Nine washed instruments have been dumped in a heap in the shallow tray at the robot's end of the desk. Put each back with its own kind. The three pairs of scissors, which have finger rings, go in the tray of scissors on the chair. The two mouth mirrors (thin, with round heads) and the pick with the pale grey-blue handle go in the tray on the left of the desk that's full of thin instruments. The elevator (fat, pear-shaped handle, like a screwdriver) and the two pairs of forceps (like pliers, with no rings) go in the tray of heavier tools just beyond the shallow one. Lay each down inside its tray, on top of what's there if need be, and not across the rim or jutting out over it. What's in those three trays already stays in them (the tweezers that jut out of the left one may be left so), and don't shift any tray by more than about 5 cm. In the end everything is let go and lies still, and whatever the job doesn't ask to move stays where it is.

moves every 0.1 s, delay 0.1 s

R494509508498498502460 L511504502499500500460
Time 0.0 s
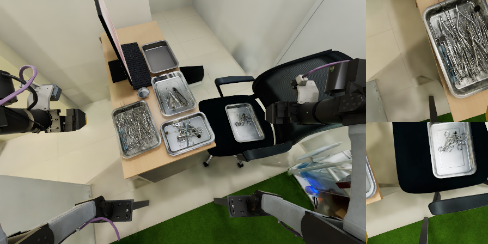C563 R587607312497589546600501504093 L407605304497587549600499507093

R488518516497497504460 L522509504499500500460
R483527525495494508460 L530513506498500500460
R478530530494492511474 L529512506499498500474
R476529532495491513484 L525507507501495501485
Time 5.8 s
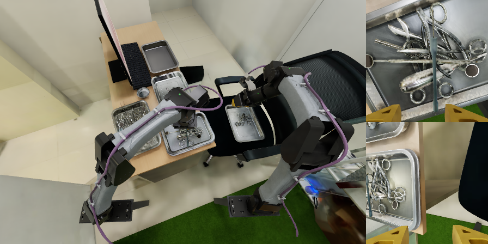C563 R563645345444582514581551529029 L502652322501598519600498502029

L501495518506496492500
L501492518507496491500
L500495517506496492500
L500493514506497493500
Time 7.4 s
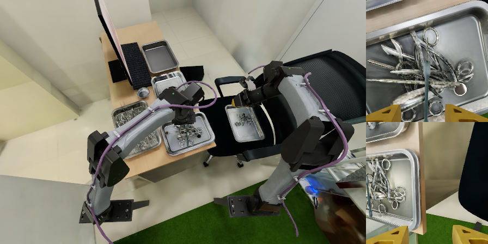C563 R563645345444582514581551529029 L502652328510596526599488506029

L500505499
L499505499
L499504499
L500504499
L500503500
L500503500
L500502500
L500503500
L500503500
L500502500
L500502500
L500502500
L500502500
L502513504
L504524509
L504524508
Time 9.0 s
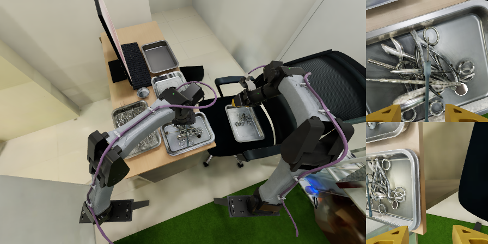C563 R563645345444582514581551529029 L503652328510596526599488506029

L504528508
L504525508
L505523508
L504520507
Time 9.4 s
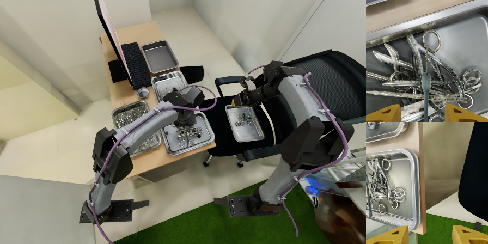C563 R563645345444582514581550529029 L504660330509596525599489507029

L503518506
L503516506
L502515505
L502515504
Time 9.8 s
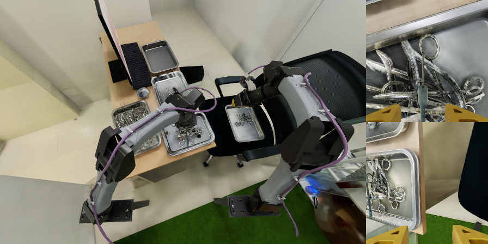C563 R563645345444582514581550529029 L505664331510596525599488507029

L501513503
L501513503
L501513503
L500513503
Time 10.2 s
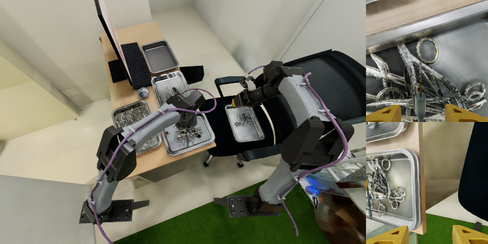C563 R563645345444582514581550529029 L505666332510596526599488507029

L500512502
L499509501
L499507501
L499507501
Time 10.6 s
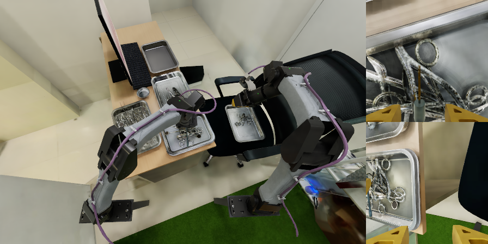C563 R563645345444582514581550529029 L506668332510596525599488507029

L499507501
L499506501
L499505500
hold
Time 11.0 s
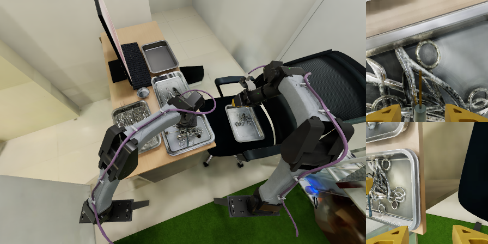C563 R563645345444582514581550529029 L505669332509596525599489507029

hold
hold
hold
hold
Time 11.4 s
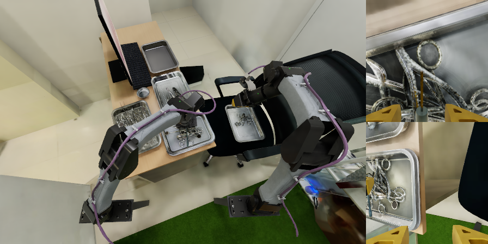C563 R563645345444582514581550529029 L505670332509596525599489506029

L500499500500500500495
L500499500500500500495
L500499500500499500494
L500499500500499500494
L500499500500500500494
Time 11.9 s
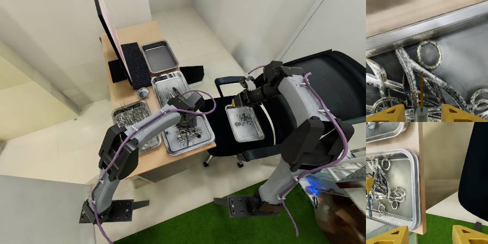C563 R563645345444582514581550529029 L505670332509596525599489506022

L500499500500499500494
L500499500500499500494
L500499500500500500494
L500499500500500500495
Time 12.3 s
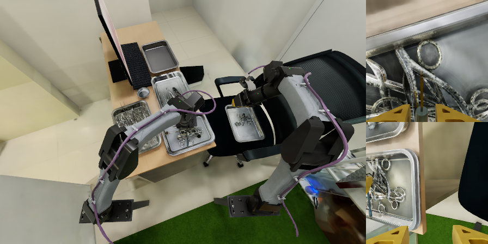C563 R563645345444582514581550529029 L505670332509596525599489506013

L500499500500500500495
L500499500500500500495
L500499500500500500495
L500499500500500500495
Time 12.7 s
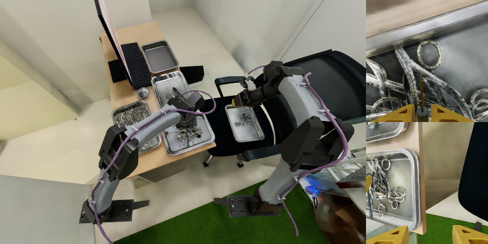C563 R563645345444582514581550529029 L505670332509596525599489506007

L500499500500499500495
L500494500500500500507
L500488500
L500479499
L499473498
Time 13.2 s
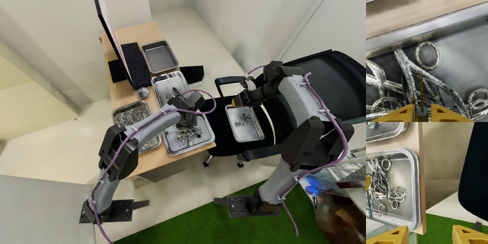C563 R563645345444582514581550529029 L506668333510596526599488506007

L496465493
L494459488
L492450482
L491443477
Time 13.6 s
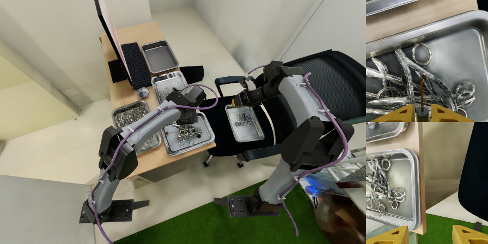C563 R563645345444582514581550529029 L506660333510596526599488506008

L490442475
L489440475
L492450478
L495460482
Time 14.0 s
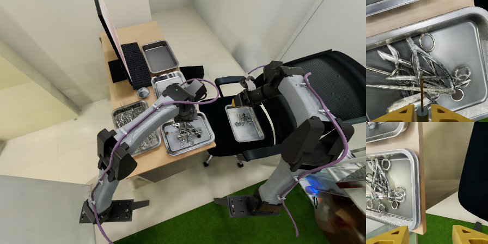C563 R563645345444582514581550529029 L504651330509597524599490507008

L496471485
L497476488
L498476489503499498500
L498476490503499498500
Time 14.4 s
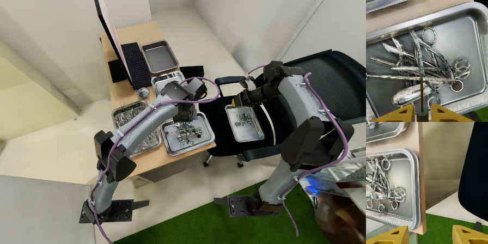C563 R563645345444582514581550529029 L503648328508597523599490507008

L498478492503500498500
L497487495
L497498498
L498507499
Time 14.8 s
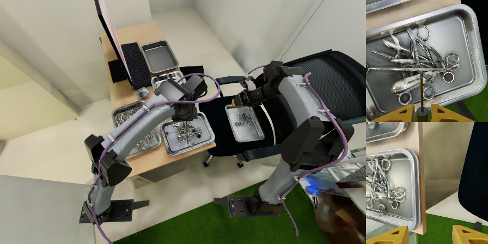C563 R563645345444582514581550529029 L503640326511596526599486507008

L498508500
L499507501
L500504502
L501502502
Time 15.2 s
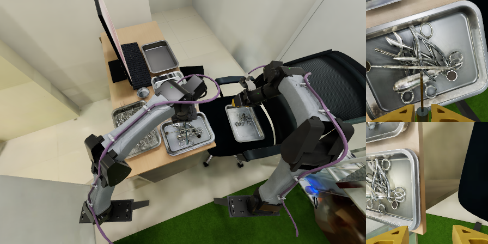C563 R563645345444582514581550529029 L503641325510596525599488507008

L501503502
L501502502
L501503502
L501502502
L502502501
L501502501
L501502501
L501502501
L501502501
L501502501
L501502501
L488507504499499500500
L475510508498497500500
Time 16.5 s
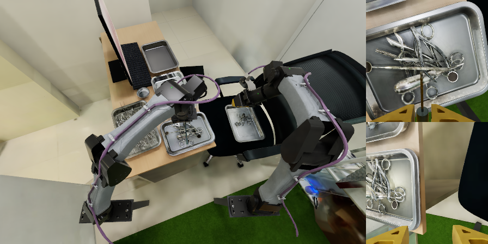C563 R563645345444582514581550529029 L503642326509596525599488507008

L463514510497496500500
L457503516500495497500
L458490519503495493500
L476481514505498491500
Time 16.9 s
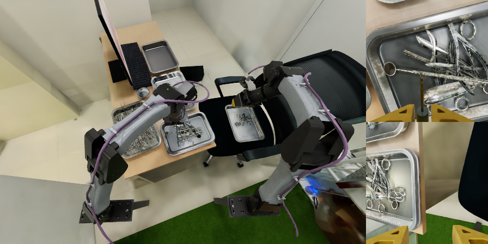C563 R563645345444582514581550529029 L490653327500599517599498514008

L479483512504498491500
L476490511502498491500
L468496510500496492500
L472493510501497493500
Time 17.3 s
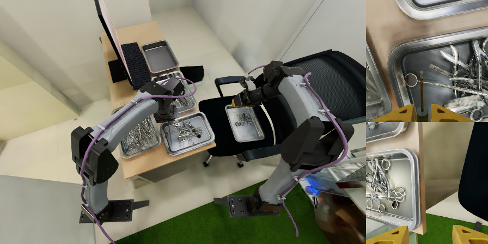C563 R563645345444582514581550529029 L481654330501599517598496519008

L473491511501497493500
L473491510502497493500
L467494510501496493500
L473492508501497493500
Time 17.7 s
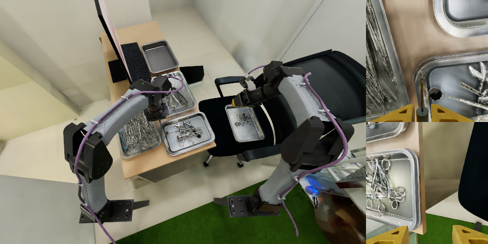C563 R563645345444582514581550529029 L470657333500599513597496526008

L472493510502497493500
L473495510502497493500
L468500510500496494500
L474496509501497494500
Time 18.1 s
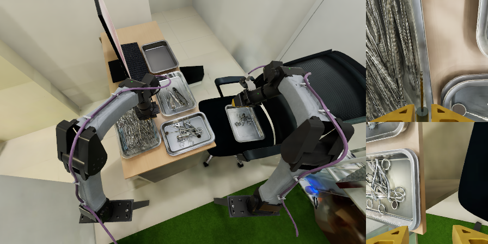C563 R563645345444582514581550529029 L458661337500599510594497533008

L475502509501498495500
L477509508500499495500
L476514508500499495500
L479513508500498495500
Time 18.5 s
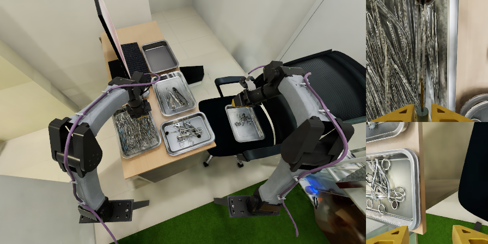C563 R563645345444582514581550529029 L450662339500599510593496537008

L485517507500500495500
L493520505499501495500
L496522504499502496500
L496521503499501496500
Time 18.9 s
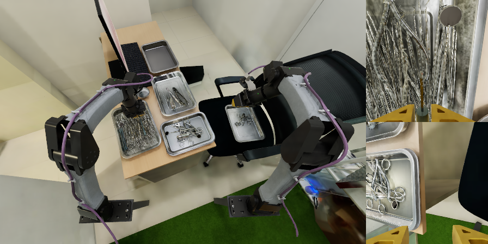C563 R563645345444582514581550529029 L444666341500599510592496539008

L496517503499501496500
L496512503500501496500
L498512502500501496500
L500513501500501496500
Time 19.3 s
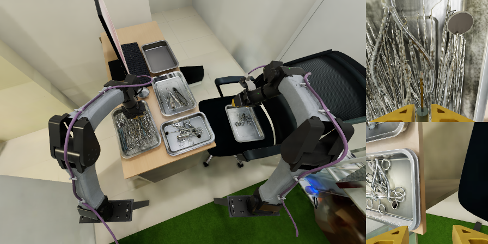C563 R563645345444582514581550529029 L443669342500599511592496539008

L500515500499501496500
L500516501499501496500
L500514500499501496500
L500511500499501496521
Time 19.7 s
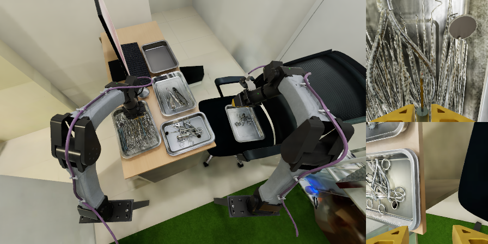C563 R563645345444582514581550529029 L443672343500599510592496539008

L500508499499501496521
L500506499499501496512
L500506499499501496500
L500506499499500496500
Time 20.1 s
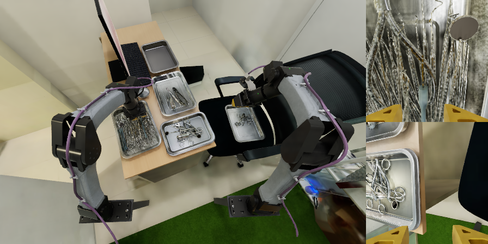C563 R563645345444582514581550529029 L443672343501599510592495539027

L500506499499500496500
L501505499
L501502499
hold
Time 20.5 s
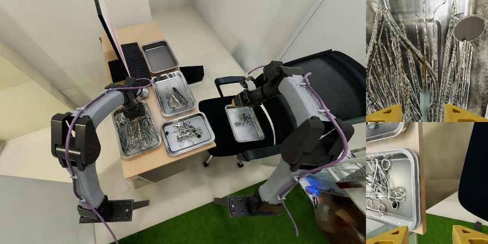C563 R563645345444582514581550529029 L443674343504599510592493539027

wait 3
L500489499
L500480498
L506466496501505500500
L511452494501510500500
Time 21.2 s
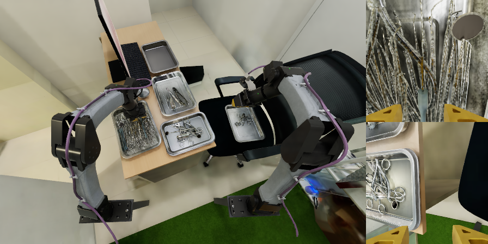C563 R563645345444582514581550529029 L443674342504599509592492538027

L521448491502518499500
L528449486502523498500
L536456481502527498500
L538460481502528497500
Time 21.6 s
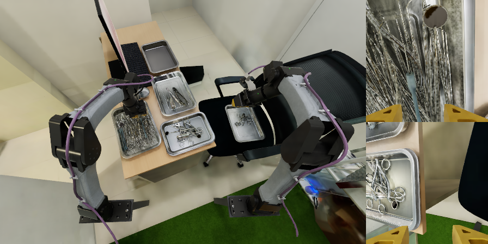C563 R563645345444582514581550529029 L448666342507599508597491521027

L536464483503528497500
L534466485504528496500
L533468486505528496500
L533468486506529496500
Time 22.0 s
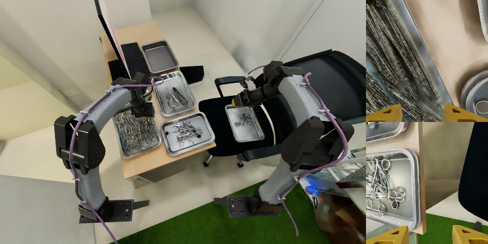C563 R563645345444582514581550529029 L457664339511599506599489498027

L533468487507529496500
L533468488507529495500
L533467489508529495500
L533467490508529494500
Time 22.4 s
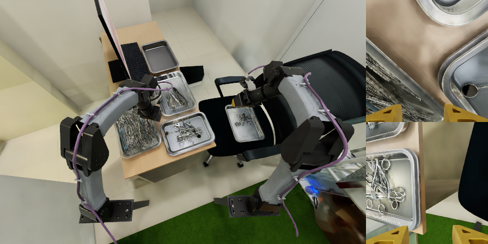C563 R563645345444582514581550529029 L466664336515599504595487471027

L533468490508529494500
L534469490508529494500
L534471489508528494500
L534473488508529494500
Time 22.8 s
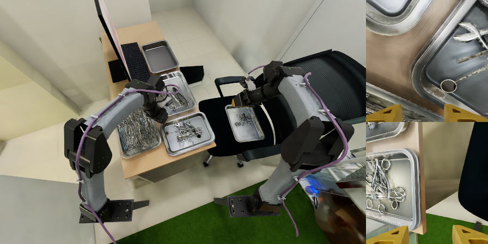C563 R563645345444582514581550529029 L474661334520598504583486446027

L534475488508529494500
L535476489509529493500
L536477490509528493500
L537478490509528493500
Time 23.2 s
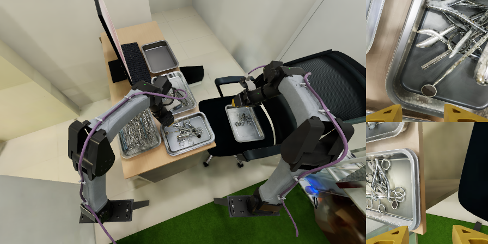C563 R563645345444582514581550529029 L483660331524597503565486425027

L539478491510528493500
L541481491510528493500
L541484490509527493500
L539487492509525493500
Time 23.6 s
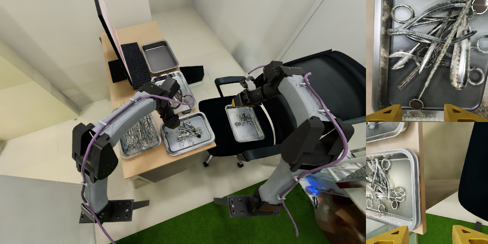C563 R563645345444582514581550529029 L494656327530595502539490408027

L534490494507521494500
L530491495506517495500
L528491497506513495500
L525491496505511495500
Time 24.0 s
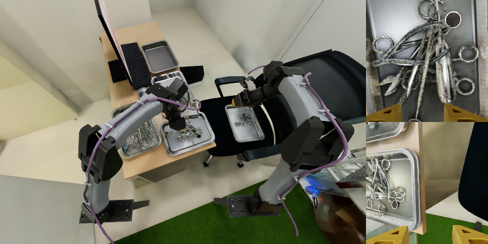C563 R563645345444582514581550529029 L500656326532595502524494403027

L523490497504509495500
L522490498504508495500
L522490498504507496500
L521491497503507496500
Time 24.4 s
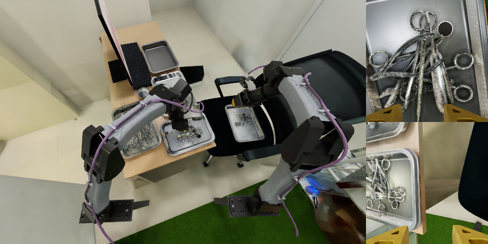C563 R563645345444582514581550529029 L503655325534594502516496401027

L521491497503507496500
L517492498502505496500
L514492498502504497500
L512492498502503497500
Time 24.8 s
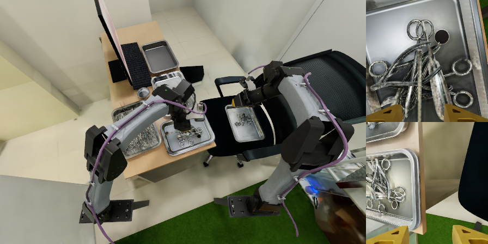C563 R563645345444582514581550529029 L506655325534594502512497401027

L512491498502503497500
L512492498501502497500
L512492498501502497500
L510493498501502497500
